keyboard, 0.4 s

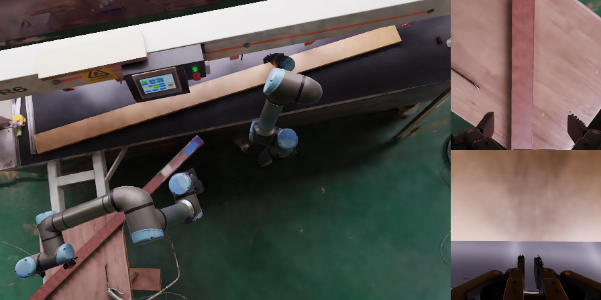R 275 1670 848, -19 81 56, -95 0 -31, 14. L -773 1481 -284, 1 100 0, -71 0 70, 88. Camera 1701, 0 99 15, 100 0 0

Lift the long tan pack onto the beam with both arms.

R> d1 f17 s1 x1 L> x1
